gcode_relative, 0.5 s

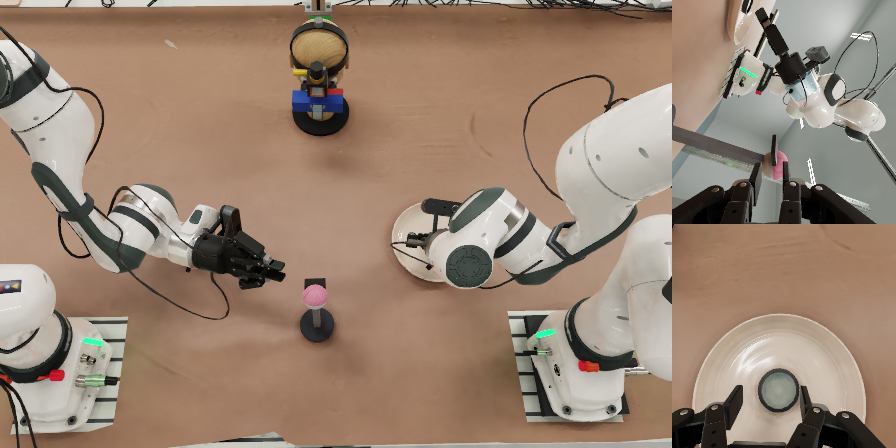R 221 -253 55, 50 -8 -86, -17 -99 -1, 61. L 118 85 158, -35 -92 19, 48 0 88, 25. Camera -202 -9 1072, 42 -2 -91, -3 -100 1

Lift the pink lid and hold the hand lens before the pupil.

T1 G91 G1 X0.2 Y0.4 Z-0.3 A0.0 B0.0 C0.0 S60.3
T2 G91 G1 X1.1 Y-0.5 Z0.9 A-0.2 B0.2 C0.1 S24.3
